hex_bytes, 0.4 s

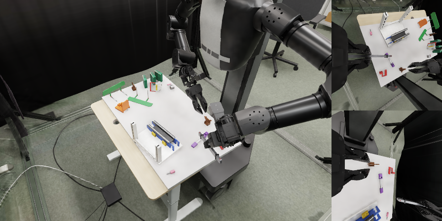R 220 887 898, 41 71 -57, -80 -2 -60, 22. L 196 792 583, -10 90 41, 97 0 24, 10. Camera 964, 0 70 72, 100 0 0

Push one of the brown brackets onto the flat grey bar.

7F67DE8167FF7FE80BC2D800800800800800800FFF
